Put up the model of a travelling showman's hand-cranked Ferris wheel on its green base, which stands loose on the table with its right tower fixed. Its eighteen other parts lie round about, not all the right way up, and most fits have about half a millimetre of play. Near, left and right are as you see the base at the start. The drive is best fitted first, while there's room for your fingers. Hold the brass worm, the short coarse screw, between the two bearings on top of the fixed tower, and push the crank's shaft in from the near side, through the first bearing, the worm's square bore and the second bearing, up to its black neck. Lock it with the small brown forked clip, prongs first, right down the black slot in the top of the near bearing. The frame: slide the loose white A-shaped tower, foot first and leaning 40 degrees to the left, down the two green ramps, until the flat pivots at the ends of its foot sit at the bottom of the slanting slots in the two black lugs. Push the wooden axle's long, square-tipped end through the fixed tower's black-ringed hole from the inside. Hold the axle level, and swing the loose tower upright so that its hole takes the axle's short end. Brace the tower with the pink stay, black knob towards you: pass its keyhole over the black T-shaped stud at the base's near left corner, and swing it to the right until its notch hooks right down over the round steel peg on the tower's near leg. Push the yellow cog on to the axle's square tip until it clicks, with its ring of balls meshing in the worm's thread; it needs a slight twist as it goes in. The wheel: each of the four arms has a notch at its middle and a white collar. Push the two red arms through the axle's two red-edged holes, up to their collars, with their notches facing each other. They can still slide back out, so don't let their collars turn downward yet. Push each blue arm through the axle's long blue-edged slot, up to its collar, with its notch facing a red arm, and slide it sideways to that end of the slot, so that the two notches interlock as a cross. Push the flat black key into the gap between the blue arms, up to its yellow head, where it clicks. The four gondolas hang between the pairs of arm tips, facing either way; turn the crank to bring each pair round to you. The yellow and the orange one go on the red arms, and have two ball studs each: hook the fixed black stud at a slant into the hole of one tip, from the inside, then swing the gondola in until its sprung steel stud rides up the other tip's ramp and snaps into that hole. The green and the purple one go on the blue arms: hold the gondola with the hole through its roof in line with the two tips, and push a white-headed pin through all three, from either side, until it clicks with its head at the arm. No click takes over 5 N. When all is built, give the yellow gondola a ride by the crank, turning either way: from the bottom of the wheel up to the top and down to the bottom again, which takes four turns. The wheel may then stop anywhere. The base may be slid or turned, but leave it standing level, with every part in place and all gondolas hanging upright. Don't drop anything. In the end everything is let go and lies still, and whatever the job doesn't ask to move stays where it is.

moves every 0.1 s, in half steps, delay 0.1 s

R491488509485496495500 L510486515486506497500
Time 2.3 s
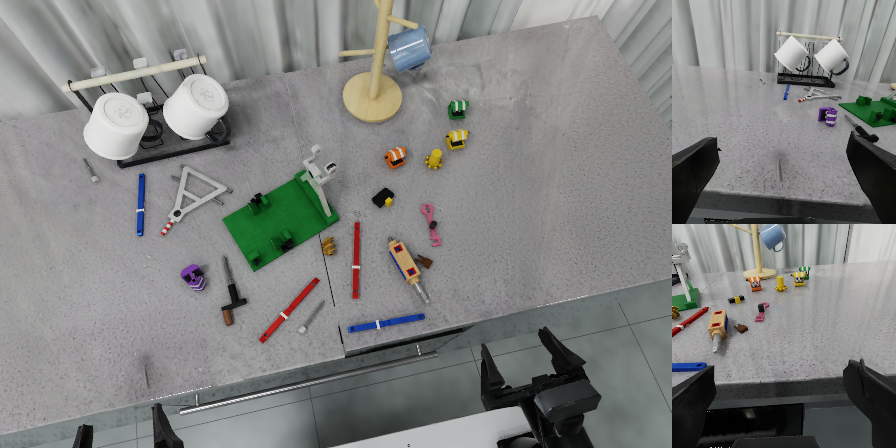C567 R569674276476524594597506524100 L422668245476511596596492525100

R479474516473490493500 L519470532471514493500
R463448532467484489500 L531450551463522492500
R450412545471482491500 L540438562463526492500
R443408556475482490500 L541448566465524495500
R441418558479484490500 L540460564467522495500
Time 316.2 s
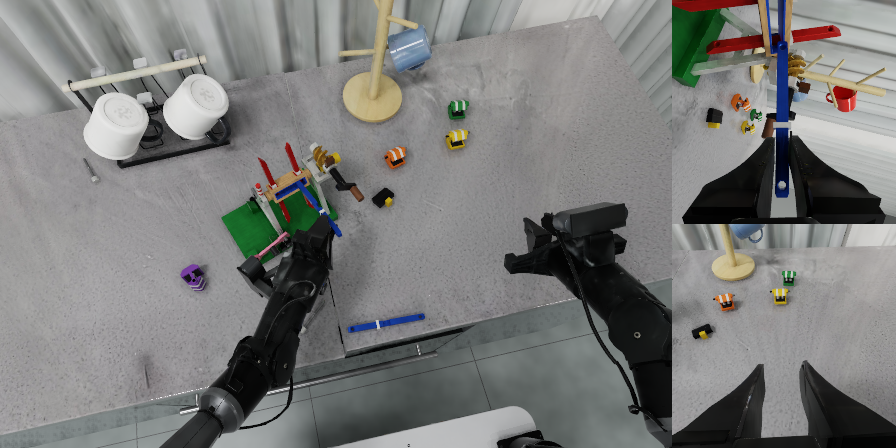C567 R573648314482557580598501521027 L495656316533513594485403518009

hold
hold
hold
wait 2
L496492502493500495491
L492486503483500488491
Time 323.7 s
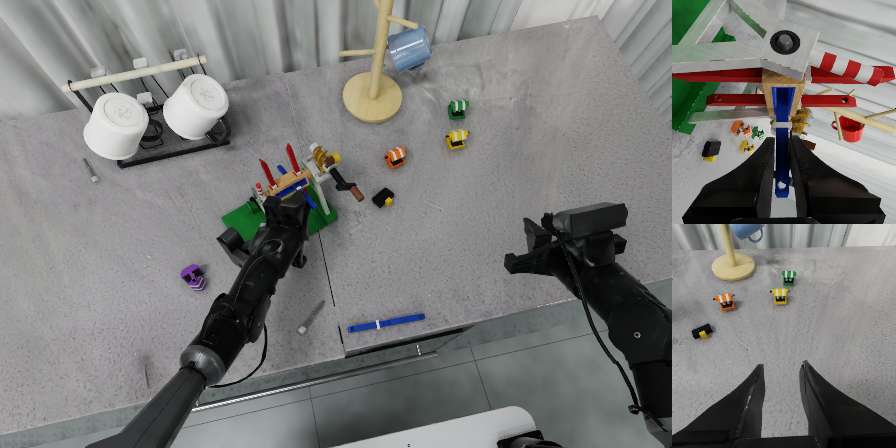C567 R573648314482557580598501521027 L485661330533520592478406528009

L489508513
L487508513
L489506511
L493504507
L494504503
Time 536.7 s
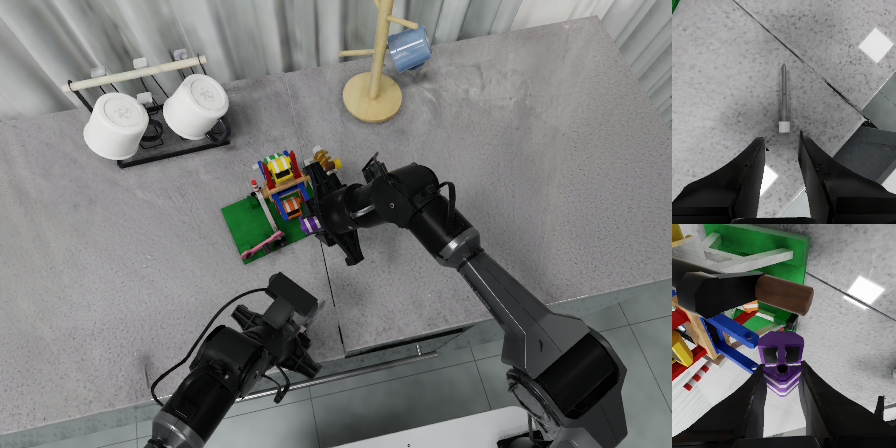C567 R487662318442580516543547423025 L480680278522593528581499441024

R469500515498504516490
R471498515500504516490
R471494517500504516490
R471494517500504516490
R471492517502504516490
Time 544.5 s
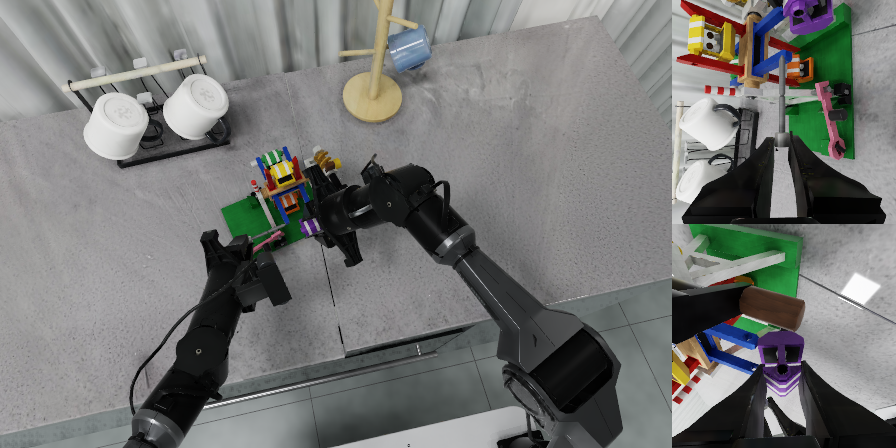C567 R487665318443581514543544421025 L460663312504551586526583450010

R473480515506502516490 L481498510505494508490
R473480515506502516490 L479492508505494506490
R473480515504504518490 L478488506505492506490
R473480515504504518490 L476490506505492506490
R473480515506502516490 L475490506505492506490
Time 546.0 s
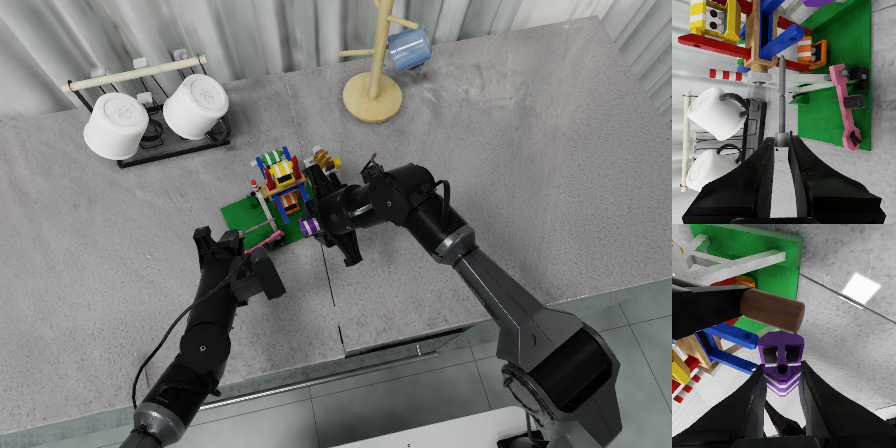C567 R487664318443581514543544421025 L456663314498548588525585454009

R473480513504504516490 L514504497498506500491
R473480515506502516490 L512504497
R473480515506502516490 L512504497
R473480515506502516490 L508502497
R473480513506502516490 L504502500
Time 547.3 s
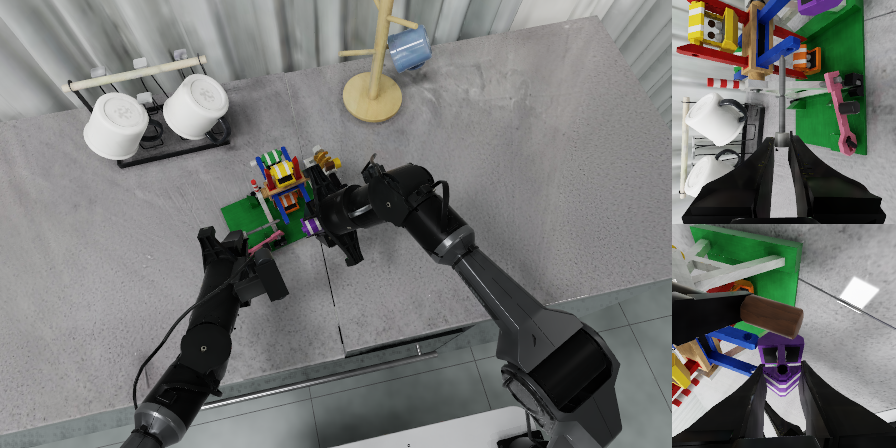C567 R488665318444582515544544422025 L458663314500549587524585452010

R496496484497500506490
R496496480497500506490
R494496478503500514490
R490496475510498519490
R484496477521498526490
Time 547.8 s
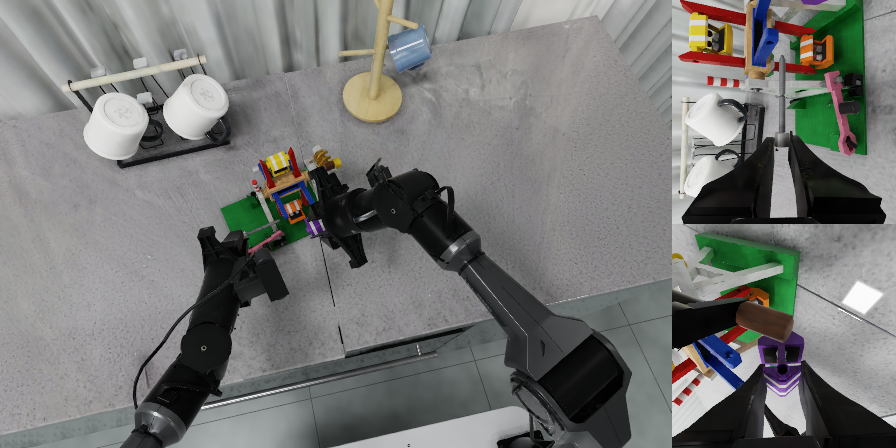C567 R490665318444581519543547423025 L458663314500549587524585452010

R476494478527498532490
R474494480529500533490
R474492484527500532490
R479492488516500525490
R481492492506500516490
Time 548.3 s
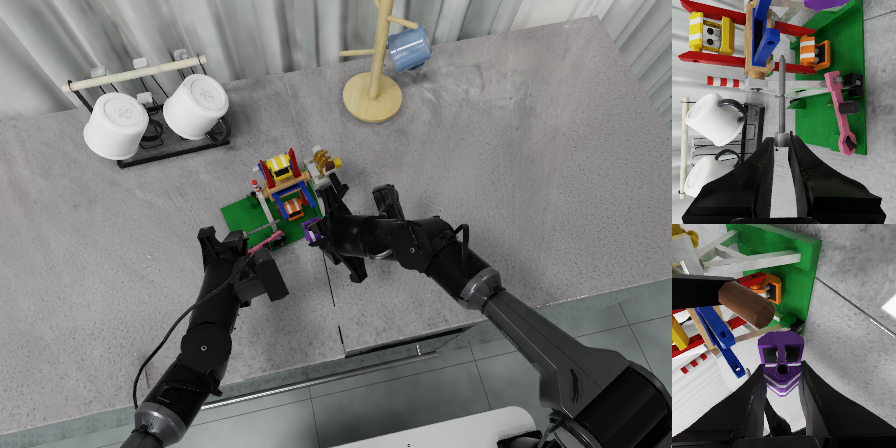C567 R488665315432565533534568436025 L458663314500549587524585452010

R485494491499500510490
R485496489495500509490
R487498487495500507490
R487500487493500507490
R489500491495500507490
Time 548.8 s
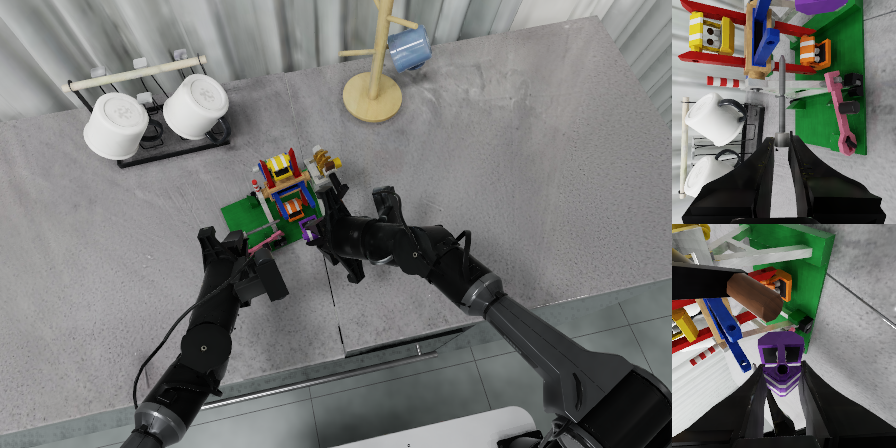C567 R487665315430562535532572438025 L458663314500549587524585452010

R493500495496500504490
R498502496
R498502498
hold
hold
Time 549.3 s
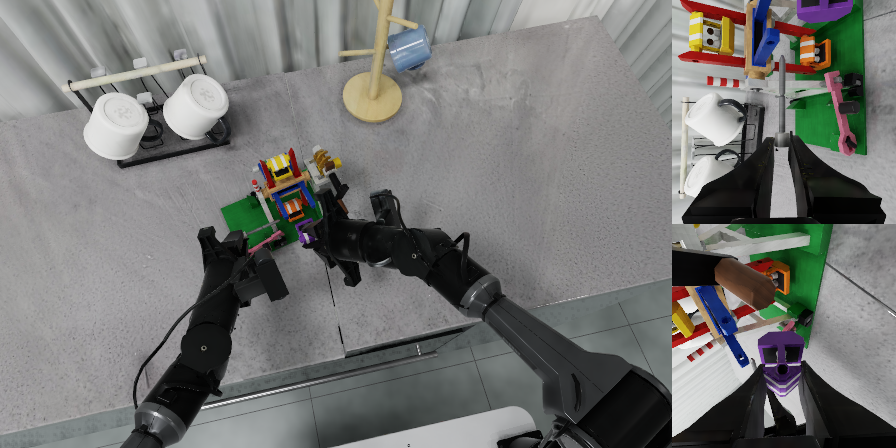C567 R486664314428561534530571437025 L458663314500549587524585452010

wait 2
R500496502491500495490 L500496500496494500490
R499492506481500492490 L500494500490486503490
R499492506475498488490 L500492500484484502490
R503500506470498485490 L496492498478482500490
R505504508470498483490 L500494498474488497490
R505504508470500485490 L506496497473494493490
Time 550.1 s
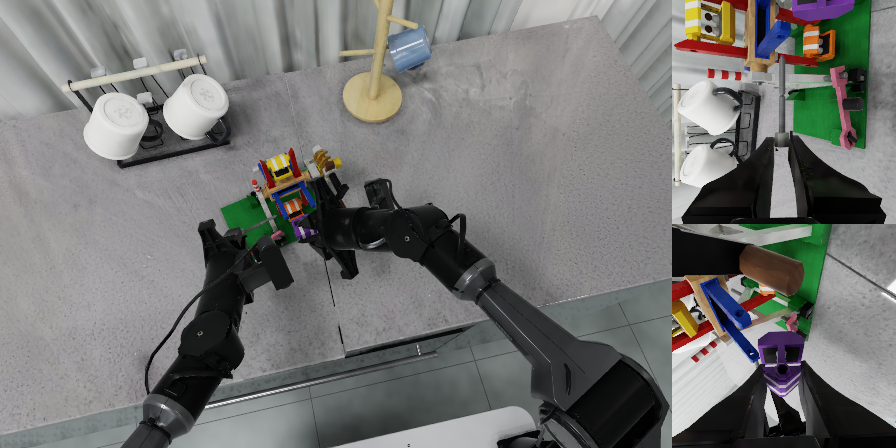C567 R485661315431568526534562430025 L457662314491557582528580447010

R505504512477500488490 L512494499473502487490
R503506514481502490490 L514492503476506482491
R502510516487502493490 L513488507482510480491
R502510516493502495490 L515486509488512481490
R501510514 L515484513494512482490
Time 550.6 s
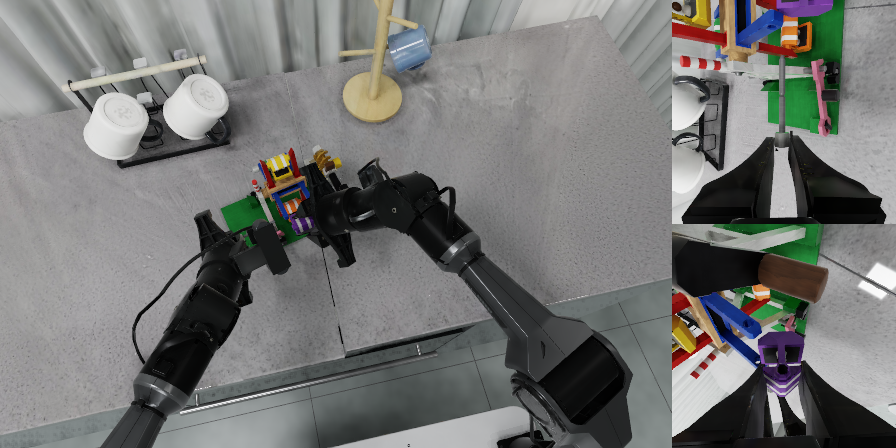C567 R484661318435574517538551423025 L457663312494575566535563431010

R502506516 L515482515498512482490
R502506516 L514480517500512480490
R501504514 L514478519502512480490
R505504510 L512476519506508483490
R507504505 L510478519511504489490
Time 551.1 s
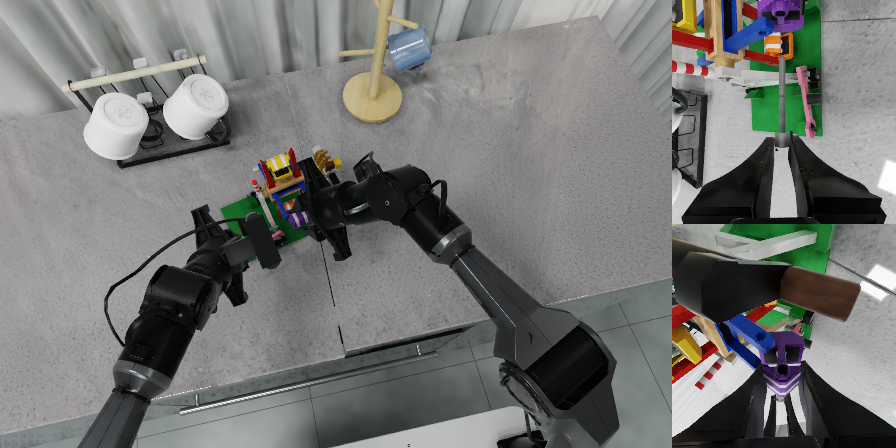C567 R482662320436575517539551423025 L458663311506582557535552422010

R508502503 L510478521513500491490
R508500501 L508478521513500493490
R508500503 L508478521513500493490
R508500501 L506480520513500493490
R506500501 L506482518512500495490
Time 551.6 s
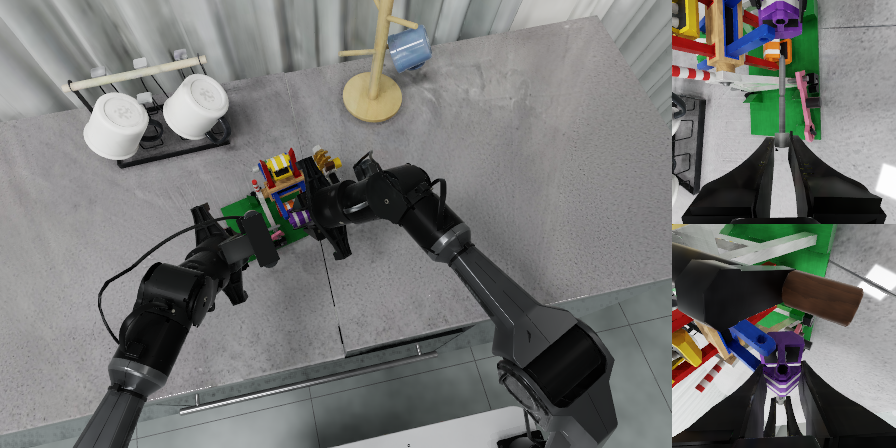C567 R482663321436575517538550423025 L458662312508581557536551422010

L503486512508500497490
L503492506
L502496504
L500496502
hold
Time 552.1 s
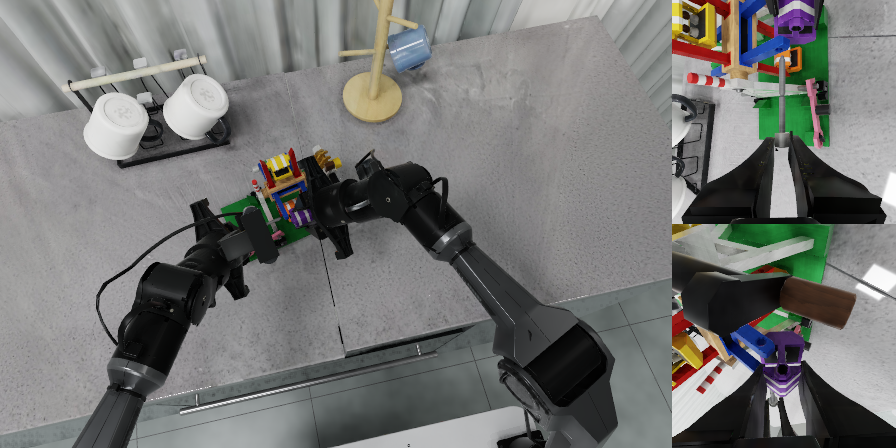C567 R483662321437575517538550422025 L459661314510579560536554424010

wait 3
R497502506 L502500502502500498490
R495504513 L502502504
R495506515 L500502504
R495506515 L500504502
R493504515 L498506500
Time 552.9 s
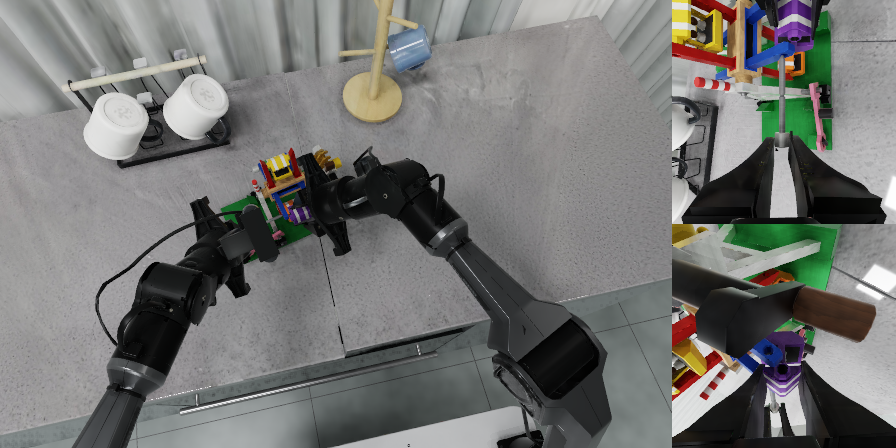C567 R482663323437575517538550422025 L459660314511578562537554425010

R493502515 L500506500
R495500509 L500506500
L500506500
L500506500
R500496498 L500506500
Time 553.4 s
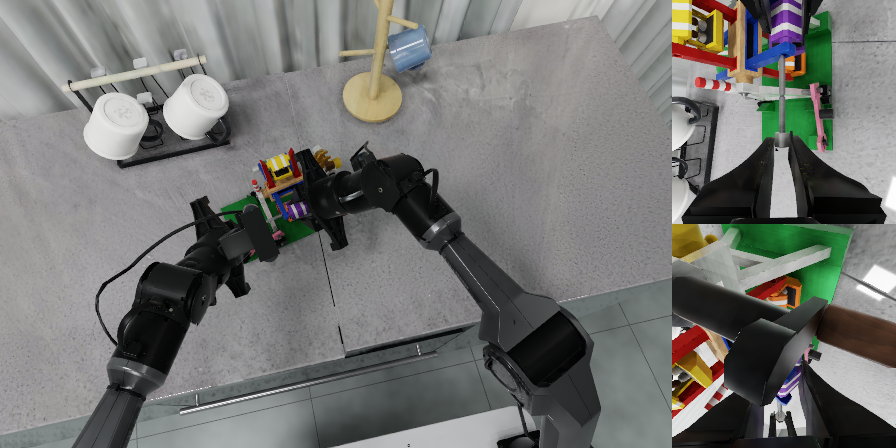C567 R481664325437576517538549422025 L459660315511578562537554425010

R500496498 L500504498
R500496500
R500496498
R500496498
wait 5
R500496498498500502490 L498500500502500498490
R500494498
R500494498
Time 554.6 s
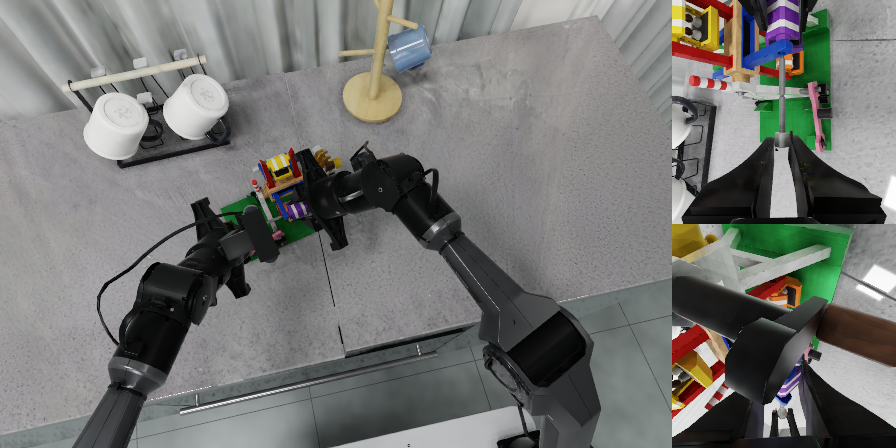C567 R481664325437576517538549422025 L459661314511578561537554425010

R500494500 L500496500
R500494500 L500496500
R500494500 L500496500
R500494500
R500494500
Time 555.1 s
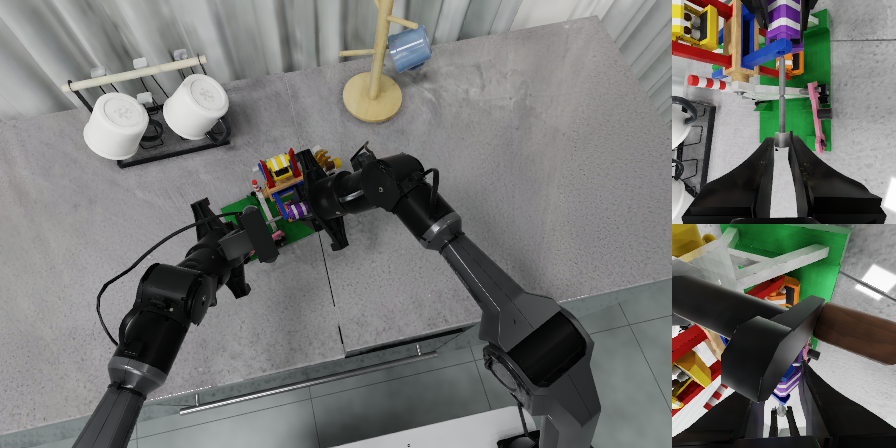C567 R481664325437576516539549422025 L459662315511578561537554425010

R498496500
hold
hold
hold
hold
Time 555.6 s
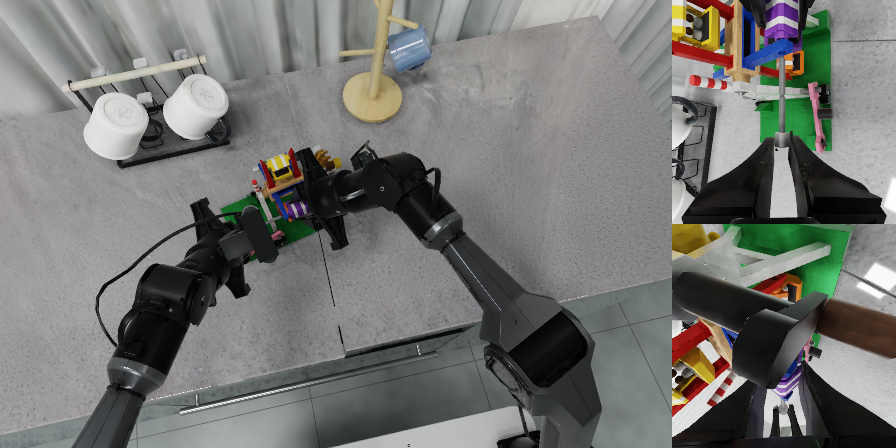C567 R481664325436575516538549422025 L459661315511578562537554425010

hold
R500504500 L500500500500502498490
R500506500 L500498500
R500506500
R500506502
R500506502
R500506502
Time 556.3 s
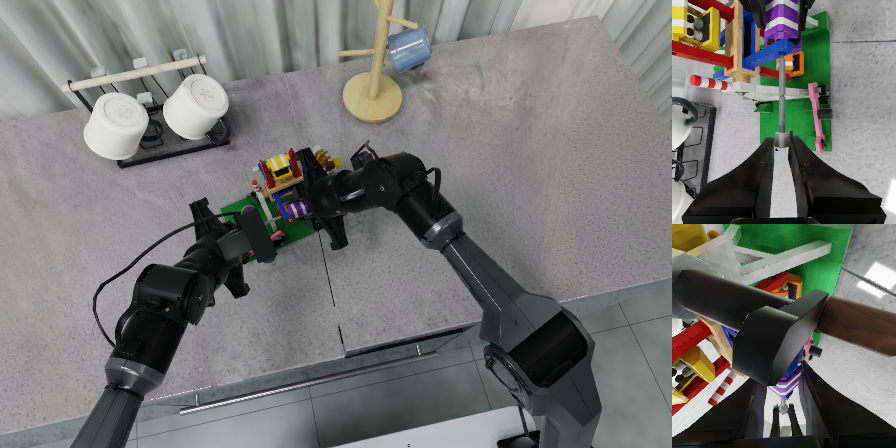C567 R481663325436575516538549421025 L459661315512578562537554424010

R500506502
R500504500
R500504500
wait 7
L498500500502502498490
L502500502
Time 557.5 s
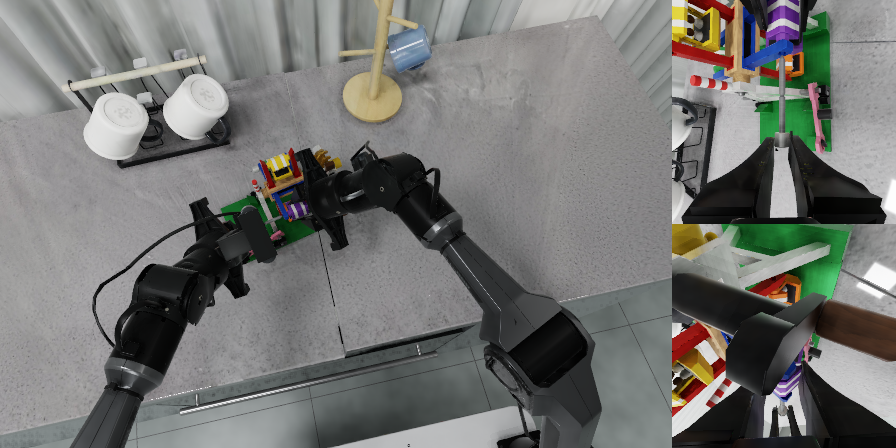C567 R481664325436575516538549421025 L459661315513578562537554424010

L504502504
L509504505
L511504507
L513504509
L515502509
L513506509
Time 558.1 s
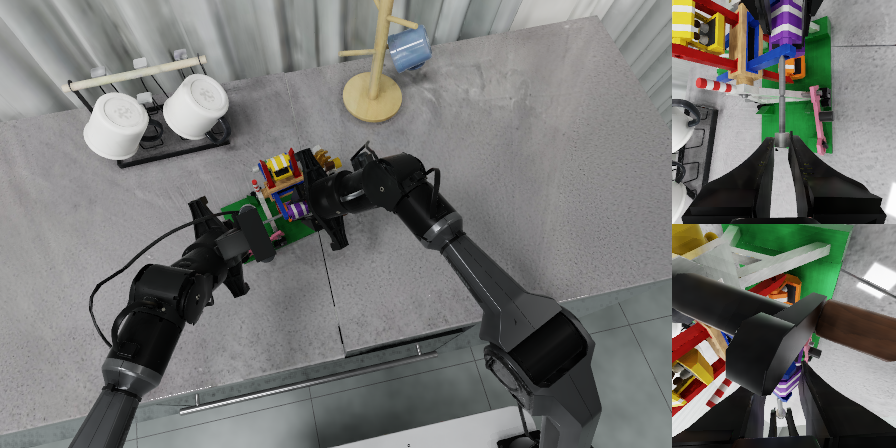C567 R481664325436575516538549421025 L459660315514577562538554425010

L511508507
L511508507
L511508507
L511508507
L509508505
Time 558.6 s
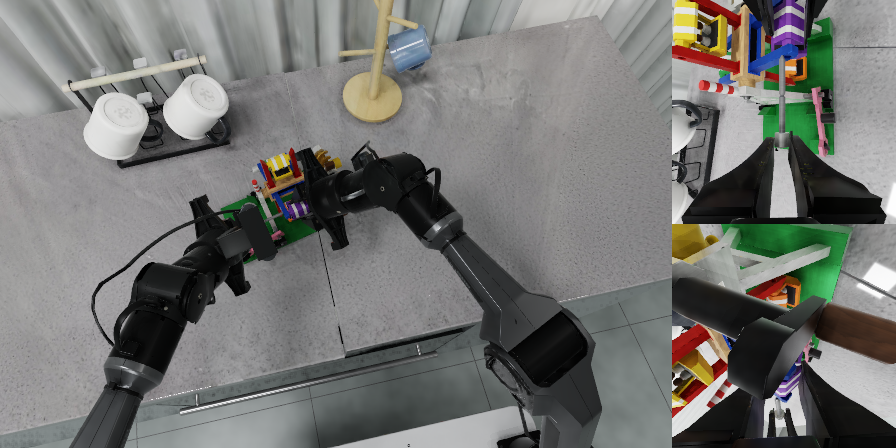C567 R481664325436575516538549421025 L460660315513577562538554425010

L508506503
L506504501
L506502501
L504502500
L504500500
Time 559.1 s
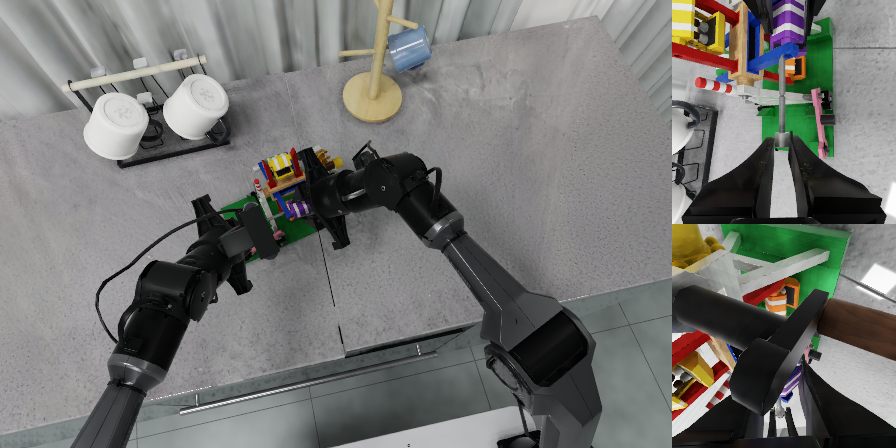C567 R482664325437576517538549421025 L460661316513577562538554425010

L504502500
L504502500
L504502500
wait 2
L498500498
L492500499498498502490
L490500497500500500490
L487500495
L487500495
L489498495
L489498493
L489498493
L489498495
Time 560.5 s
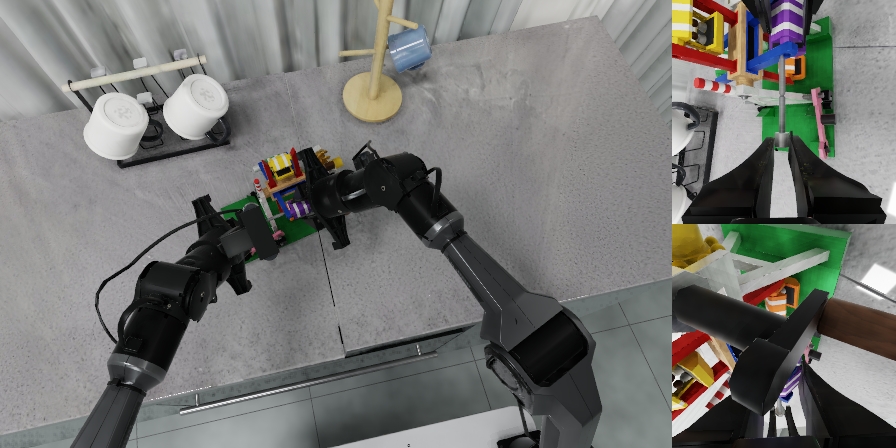C567 R482664325437576516538549421025 L460661316514577562537554425010

L490496497
R504500504 L490494497
R505502506 L492496499
R505502506 L492498499
R504502504 L494500499
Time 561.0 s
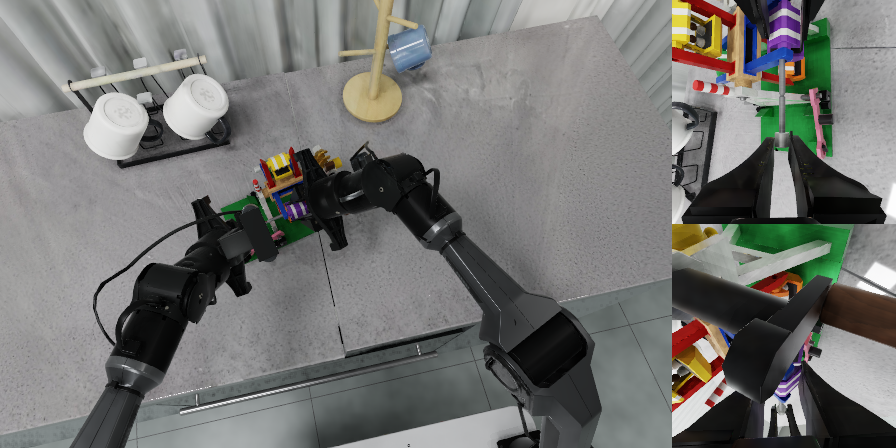C567 R481664325436575516538549422025 L460661315514577562537554425010

R502502502 L496500498
R502502502
R502502502
R502502502
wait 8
L496502498
L492504497
L492502497
L498498498
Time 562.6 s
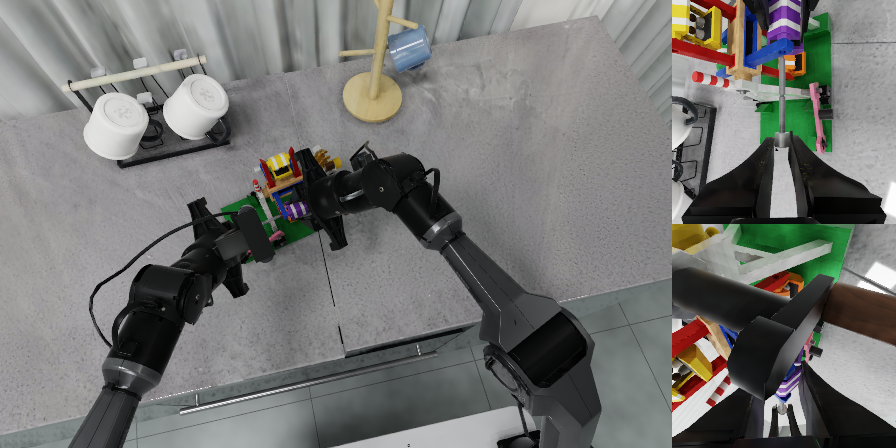C567 R481664325436575516538549422025 L458661315513578562538554425010

L502496500
L504498502
hold
hold
hold
hold
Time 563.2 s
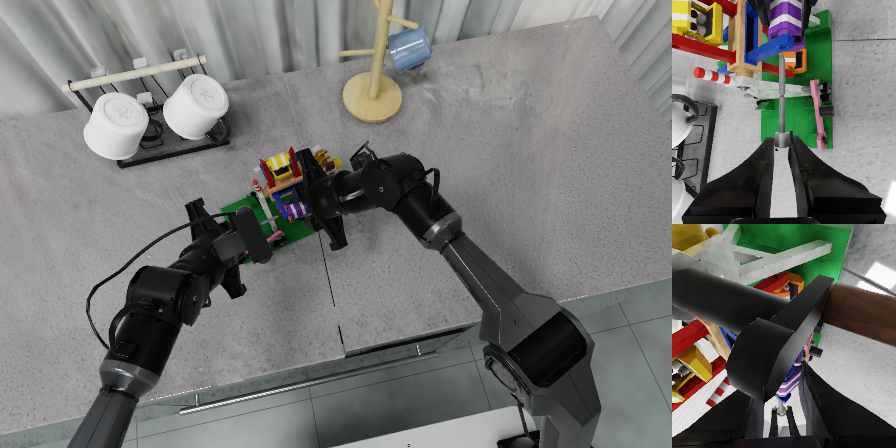C567 R481664325436575516538549422025 L458661314513577562538554425010

L502498500496500498490
L502498498492500499490
L506496499492500501490
L509500505
L509504507
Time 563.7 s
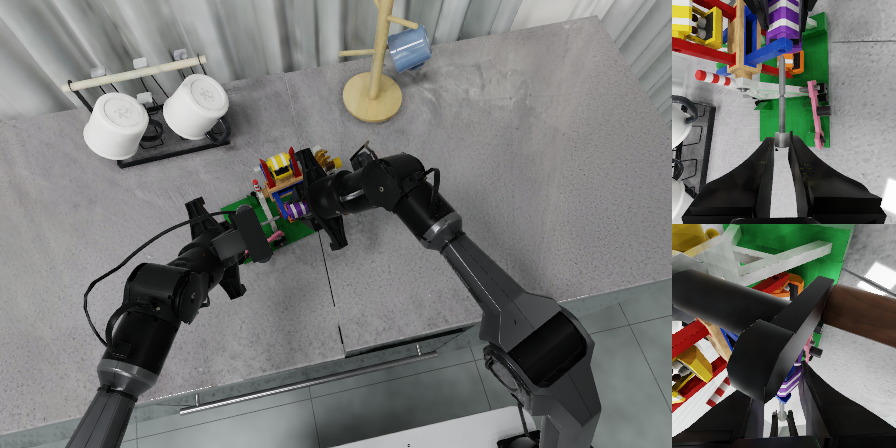C567 R481664325436575516538549422025 L458660314514579560538552423010

L509506509
L513506509
L515504509
L513504509
L513504509
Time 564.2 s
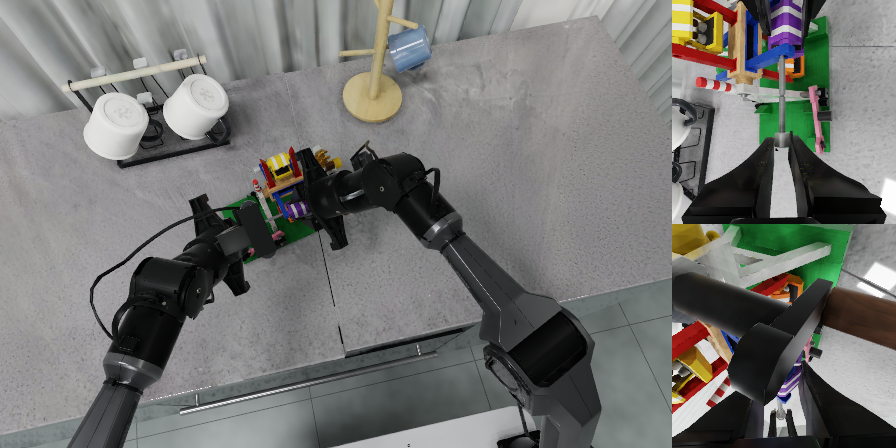C567 R481664325436575516538549421025 L460660315513579560538551423010

L511504507
L511504505
L509502505
L505500506
L505500506
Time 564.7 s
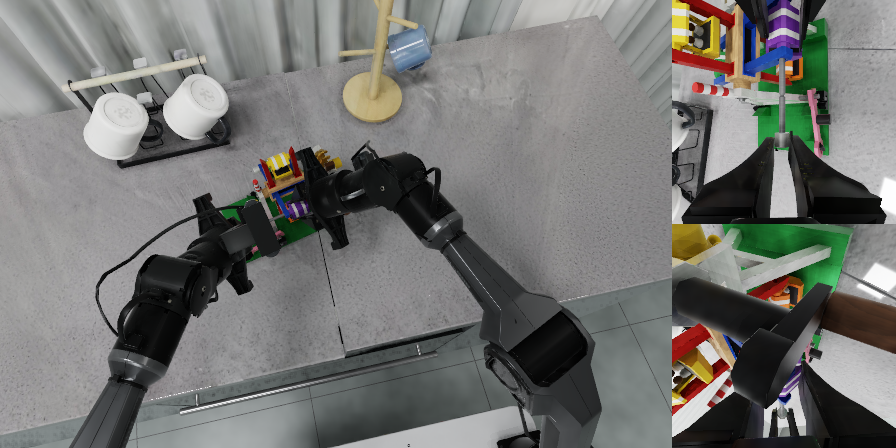C567 R481664325436575516538549421025 L461660315513580559538551423010

L504500504
L504502502
hold
hold
hold
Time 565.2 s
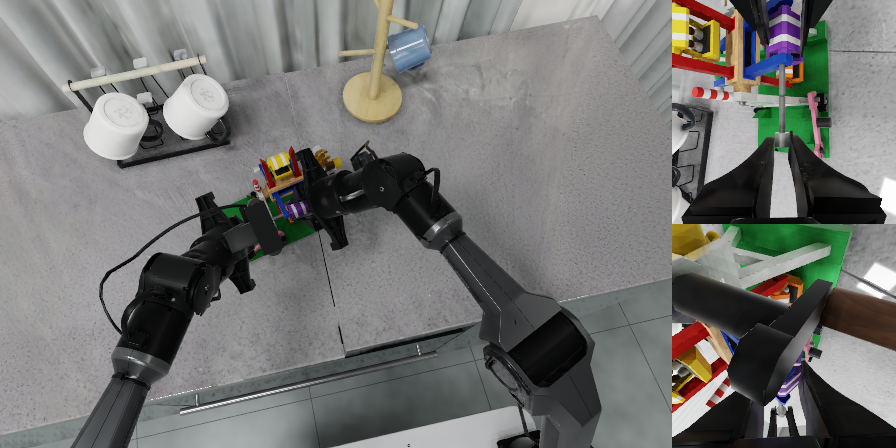C567 R481664325436575516538549422025 L461660316513580559538551423010

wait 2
R500498502500498500490 L504498502
R500496502 L511498505
L515498507
L517498508
L511498505
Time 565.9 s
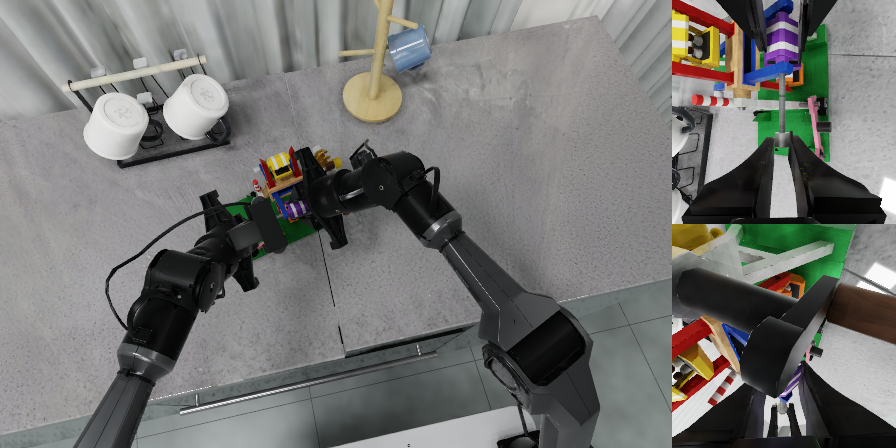C567 R481663325436575516538549422025 L463660317513580559538551423010

L511498505
L511498505502500498490
L508498503
L504498502
L502496502
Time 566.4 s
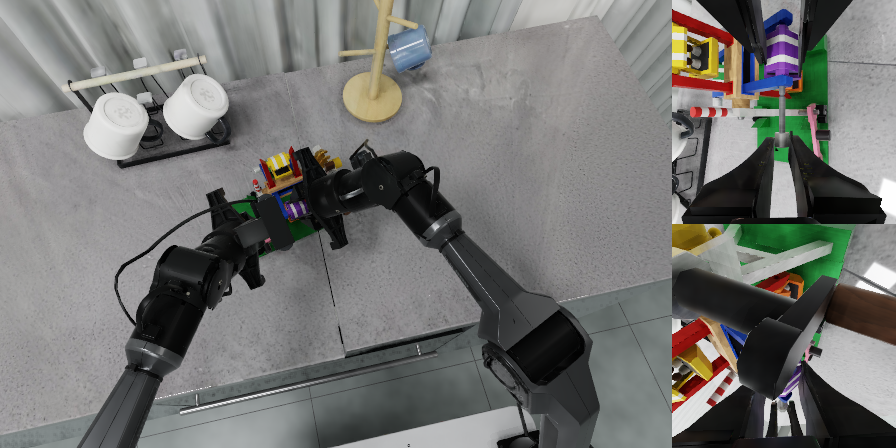C567 R481664325436575515539549422025 L465661317513580559538551423010

L502496502
L502498502
hold
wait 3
R502502500500500500514 L506498503
L511498505500500502490
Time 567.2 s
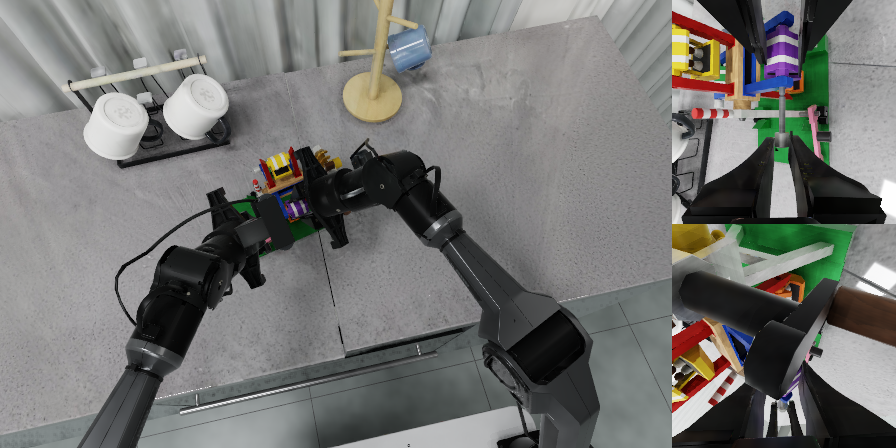C567 R481663325436575516539549422025 L465660318513579559538551423010

L517496506
R500502500500500500491 L515494507498498502490
R500502500500500500490 L515496505
R500502500500500500494 L515496505
L515498505
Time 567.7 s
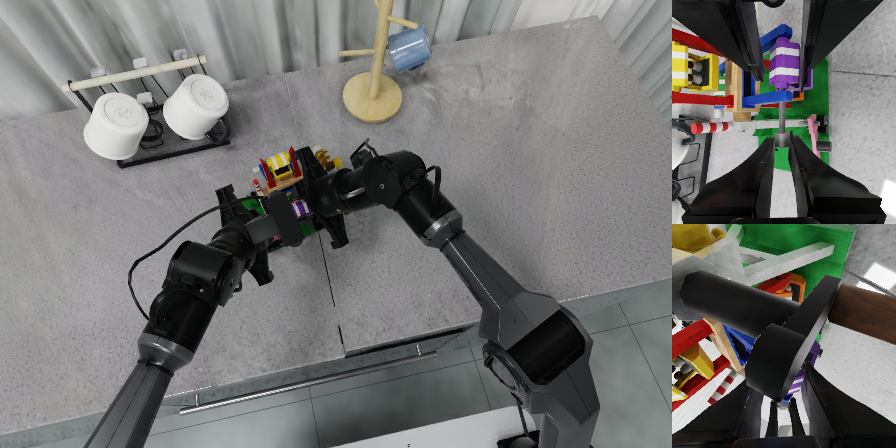C567 R481663325436575516539549422028 L468660319512580559538551423010

L513496505
L513496505
L513496507
L515494507
L513496505
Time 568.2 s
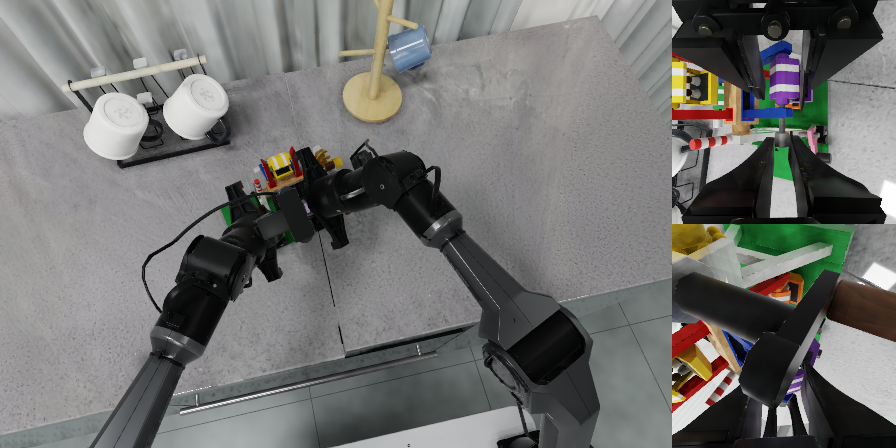C567 R481664325436575515539549422028 L471660320513580559538551423010

L512494503
L512494503500500500490
L512494503
L512492503
L510492501
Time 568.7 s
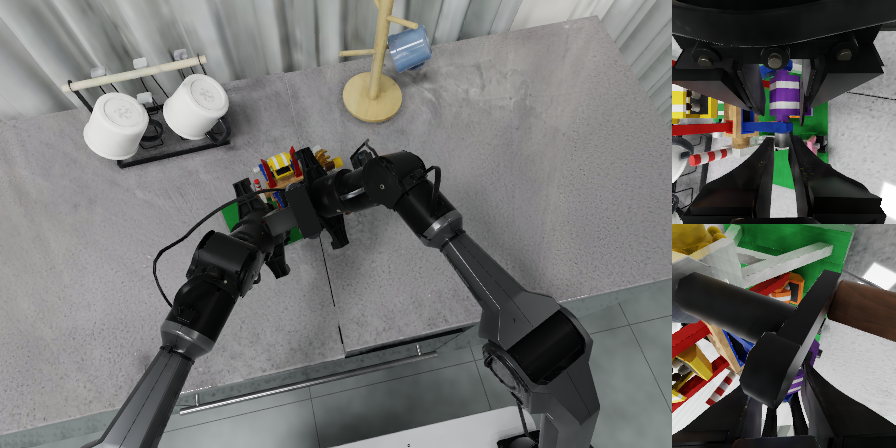C567 R481664325436575515539549422028 L474661322512580559538551423010

L510492501
L504494500
L498496500500500502490
L496498500
L498496500
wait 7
R500498500500500500508 L498498498500500500514
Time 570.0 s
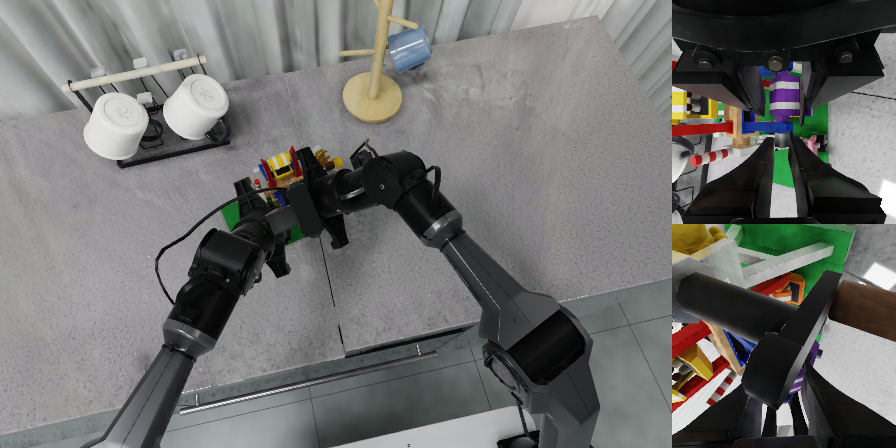C567 R481664325436575516539549422028 L474660322512580559538551423010

R500500498500500500508 L498498498500500500508
R500500498500500500505
hold
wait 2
R520490502 L497484486
R541480506 L494468475
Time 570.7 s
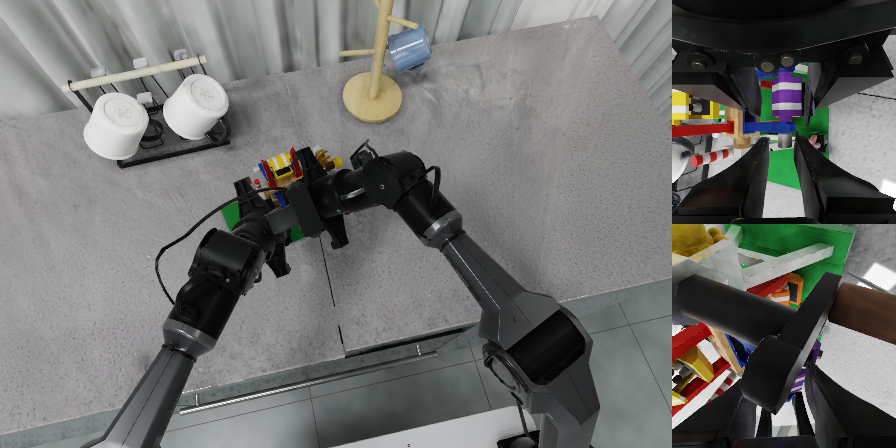C567 R481664325436575516539549422035 L474660322512580559538551423018

R551474509502498500500 L491462467
R553472505 L491462465500498498500
R546468498508488501500 L491472471500494496500
R541464492516484502500 L491480473500488496500
R541462486527476505500 L488486475501480492500
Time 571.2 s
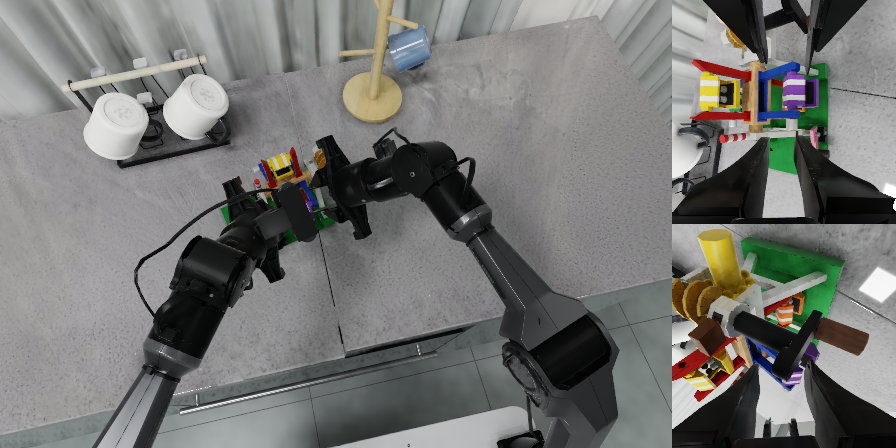C567 R490658328435574518539553425035 L473651317512578561540552425018

R540462482533470507500 L486486477503474492500
R538472482535470509500 L482482480507464487500
R536484482535470509500 L480478482513458485500
R532498481533472509500 L481482486515456485500
R532506481533472509500 L481484492515454485500
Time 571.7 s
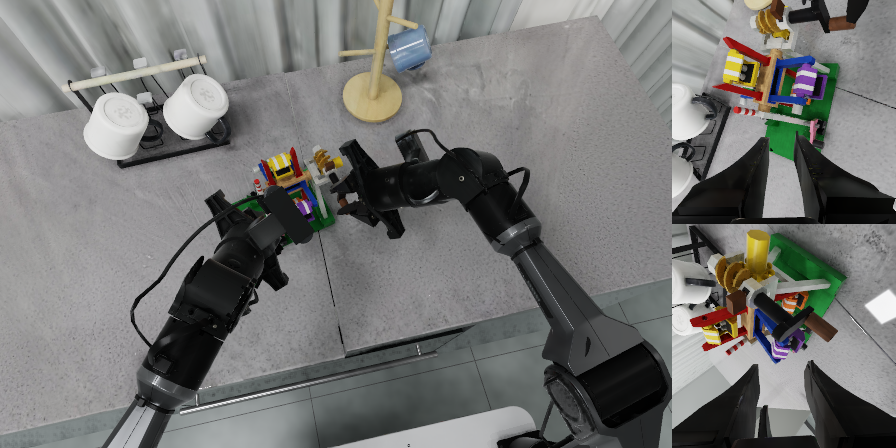C567 R499652324427566519549570448035 L470646313504574567559552438018

R530514481533472509500 L482490496515458487500
R529518483533472509500 L482496496513460489500
R525522486531472509500 L480502496511462491500
R523526488529472509500 L477504494511462491500
R517528490529470511500 L473508495509460493500
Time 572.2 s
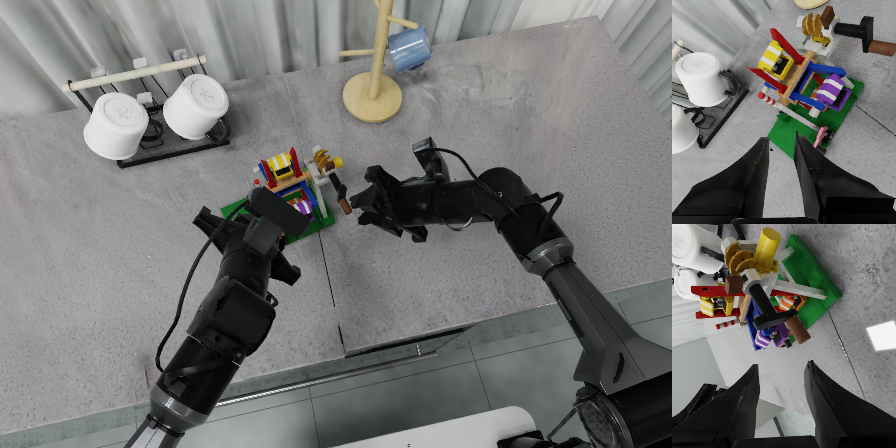C567 R507654321421557520553582477035 L469643311492567574579550463018

R513528493529470511500 L469510495509458493500
R506524499527468511500 L468514497510458495500
R498524504525466512500 L466520499508458495500
R491524507519468512500 L468524501506462499500
R484520504513472513500 L468528501504468504500
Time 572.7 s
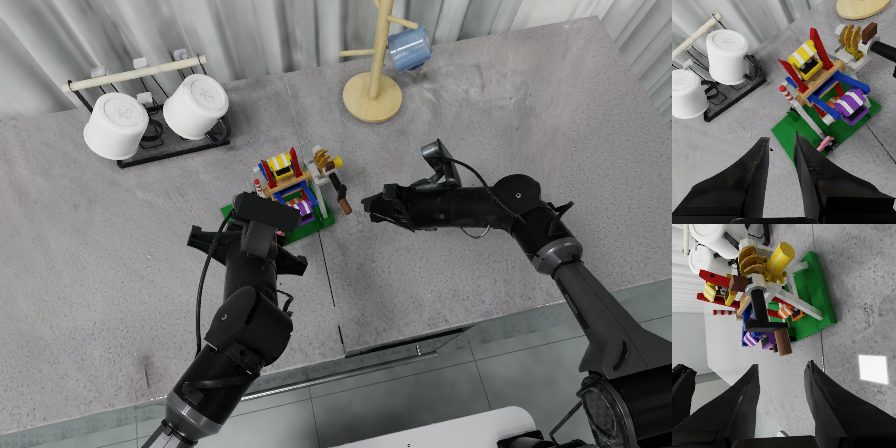C567 R511659324416550521552585509035 L467642310481562576590542489018

R482510502509474513500 L470526501503474506500
R482504500505476514500 L470524501501476508500
R483500492499480512500 L472522501499482510500
R485498485493484511500 L468524501501478510500
R486496481491488511500 L466524503503472508500
